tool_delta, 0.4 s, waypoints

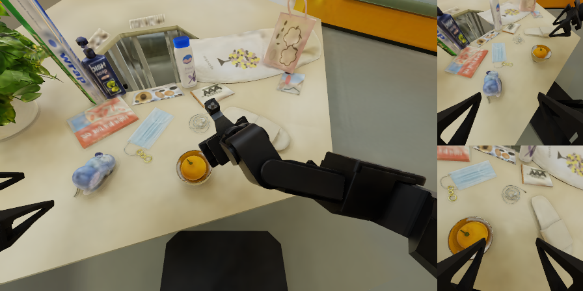R 8 411 257, -25 79 55, 83 -12 55, 88. L -359 333 94, 41 64 65, 84 1 -54, 99. Base. Camera 549, 0 86 50, 100 0 0

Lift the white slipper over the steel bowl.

R475546501465511538506 L499499499501499500500 B500500500
